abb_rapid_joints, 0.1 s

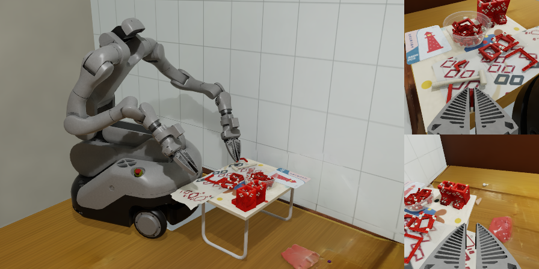R joints -84 -9 -1 -153 37 -66 -40, 420 -236 140, 74 -10 -67, -14 -99 0, 20. L joints 45 53 22 -110 -24 49 -33, 502 172 42, 38 -46 -80, -77 -63 0, 8. Camera 976 -1670 868, -32 88 -34, 94 34 0
T_ROB_R: MoveAbsJ [-84.1,-9.4,-0.6,-152.5,37.4,-65.6,-40.2], vmax, fine, tool0;
T_ROB_R: g_MoveTo 20.0;
T_ROB_L: MoveAbsJ [45.3,52.6,22.2,-110.5,-23.9,48.8,-33.0], vmax, fine, tool0;
T_ROB_L: g_MoveTo 7.7;

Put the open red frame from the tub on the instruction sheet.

T_ROB_R: g_MoveTo 21.0;
T_ROB_L: MoveAbsJ [45.6,52.5,22.3,-110.2,-23.8,48.2,-32.7], vmax, fine, tool0;
T_ROB_L: g_MoveTo 7.8;
